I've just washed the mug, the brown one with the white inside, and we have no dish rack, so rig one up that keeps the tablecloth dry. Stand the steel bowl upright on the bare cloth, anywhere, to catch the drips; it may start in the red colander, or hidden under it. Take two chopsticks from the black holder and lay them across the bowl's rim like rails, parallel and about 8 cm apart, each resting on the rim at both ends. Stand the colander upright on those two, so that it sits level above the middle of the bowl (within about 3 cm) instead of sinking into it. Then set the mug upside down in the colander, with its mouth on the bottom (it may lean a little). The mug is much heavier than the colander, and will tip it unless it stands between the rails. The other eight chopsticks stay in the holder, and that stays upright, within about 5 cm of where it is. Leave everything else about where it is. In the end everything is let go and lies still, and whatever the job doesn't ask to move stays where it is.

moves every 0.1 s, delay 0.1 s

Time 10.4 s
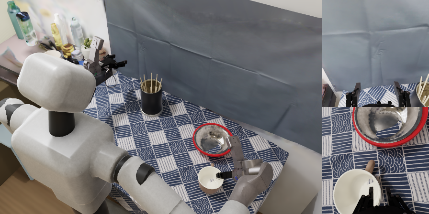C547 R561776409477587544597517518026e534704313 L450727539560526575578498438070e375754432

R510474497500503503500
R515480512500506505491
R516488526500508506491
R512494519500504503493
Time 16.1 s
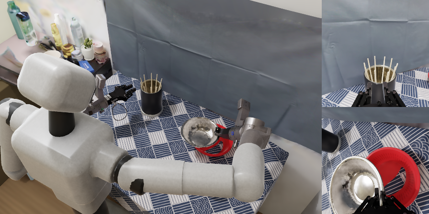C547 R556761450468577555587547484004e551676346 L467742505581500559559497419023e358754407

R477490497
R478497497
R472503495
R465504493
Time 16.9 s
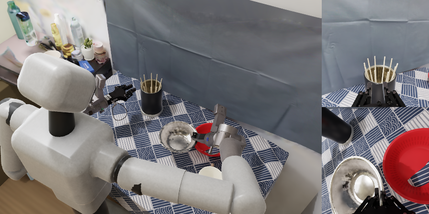C547 R533764446468577556587547485004e549679336 L467742505581500559559497419023e358754407

R482510495
R484509496
R483509495
R486507496
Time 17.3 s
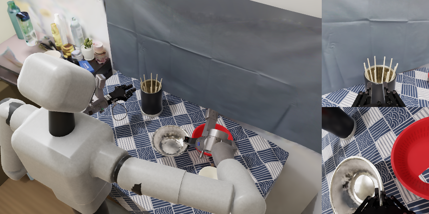C547 R525768444468577556587547485004e549680335 L467742505581500559559497419023e358754407

R489506497
R492505498
R493504498
R493504498
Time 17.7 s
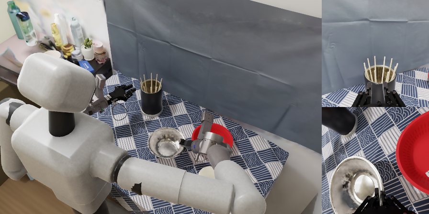C547 R522770443468577556587547485004e549681336 L467742505581500559559497419023e358754407

R492504498
R493504498
R495502499
R498500500
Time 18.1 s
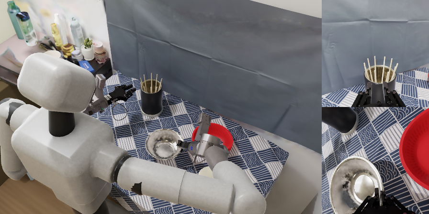C547 R519772442468577556587547485004e549681336 L467742505581500559559497419023e358754407

hold
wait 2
R499505500 L506500505499502500500
R499510500 L511500511498504499500
R499515499 L515500516499505499500
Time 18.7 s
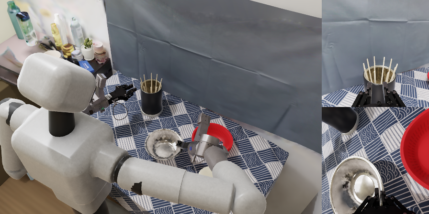C547 R519773442468576556587547485004e549681337 L469742506582500557557496418023e359754409

R500515499 L517500518499504500500
R500513499 L516500515
R500510499 L515499511500502500500
R500506499 L512500506
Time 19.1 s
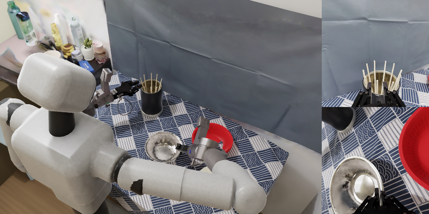C547 R518778442468576556587547485004e550681340 L475742512585500553553495415023e364755417

R500504499e501494506 L507500504
R500502500501500500524e501494505 L504500501500500500477
R502499501501500499524 L502501500500500500477
R501499501500500500518 L501500500500500500488
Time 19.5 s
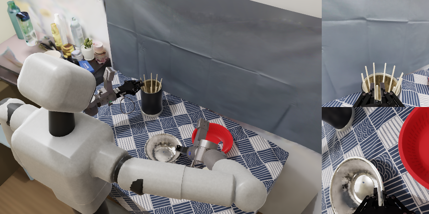C547 R518780442468576556587548485016e550680342 L477742513585500552552495415007e366755419

hold
hold
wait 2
R504492494
R507485489
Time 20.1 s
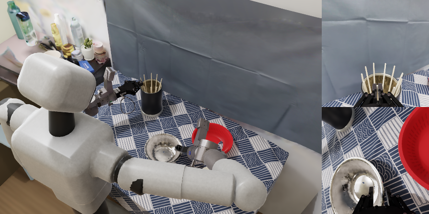C547 R519779441468576556587547485026e550680341 L478742513585500552552495415003e366755419

R516476487 L500487500
R522472486 L500473500
R530476494502503500500 L500461501
R532481501502504500500 L499459501
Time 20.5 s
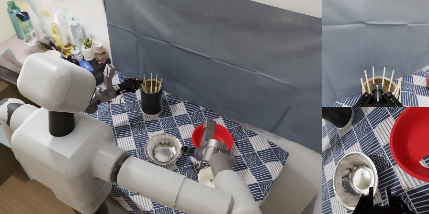C547 R525771435467577555587548485026e546683328 L478736513585501552552495415003e367755421

R534486502501504500500 L499459500
R535490504501504500500 L499459500
R537493506501503500500 L500458500
R538495506501503500500 L500458501
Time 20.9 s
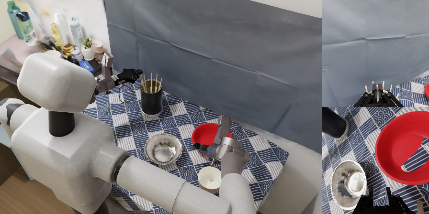C547 R538766436469576557585549482026e545685325 L478722513585502552552495415003e370755425

R526497504 L500470500
R526497504500503500500 L499470500e505497516
R531496506 L499467500e508495520
R538497506500503500500 L500458500
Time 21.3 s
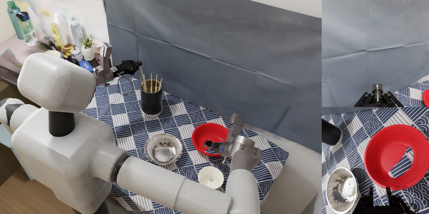C547 R550765438470575559584550479026e546682329 L478709513585501552552494415003e374754431

R525500504 L500471500
R524504503499503500500 L500470498499499498498
R529506504500503500500 L501467497496499499498
R536508504500503500500 L502456495497500498498e525489525
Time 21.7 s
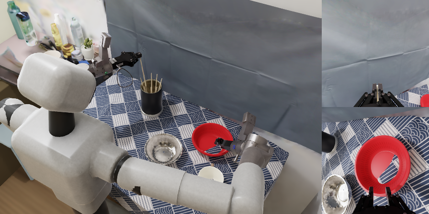C547 R562764440472575560583550476026e548679335 L478698513585503553553493415003e380752437

R523508501 L501469498e512490521
R519510501498502500500 L502471496498499499498
R520512502 L504469493494499500498
R524514502499502500500 L505456490494499497498
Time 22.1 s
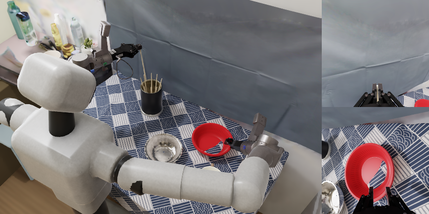C547 R572766441473574561582551474026e550677342 L479687512584506554554488417003e389748445

R516512500 L503469494496499497498e499480534
R511510500 L504474493493498500498e503475537
R510509501500501500500 L507470490488497500498
R508507500 L510481484485497499498e538476512
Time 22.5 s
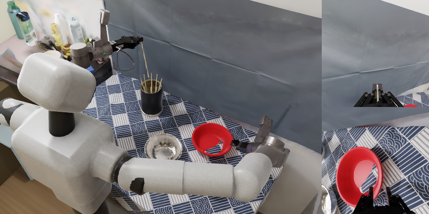C547 R578770442474575561582551472026e551677348 L481676509583509554555477420003e396741455

R502504500 L512495480482497499498e539484499
L514513478480497498498e482480528
L514524480482497498498
L504525492489496502498e443472542
